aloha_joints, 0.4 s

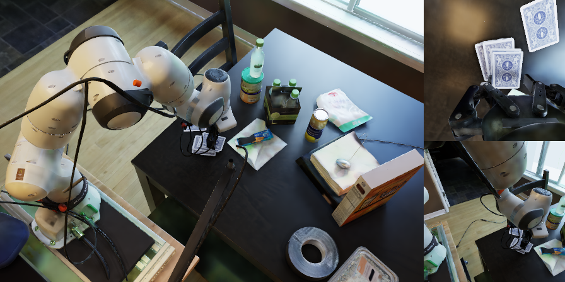R joints -54 31 28 -130 -34 153 73, 481 -198 31, 0 1 -100, 94 34 0, 70. Camera -122 -636 1171, 44 33 -84, 60 -80 0
[-0.945, 0.535, 0.488, -2.265, -0.601, 2.670, 1.272, 0.80]

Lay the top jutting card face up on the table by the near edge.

[-0.932, 0.563, 0.469, -2.254, -0.625, 2.686, 1.289, 0.80]
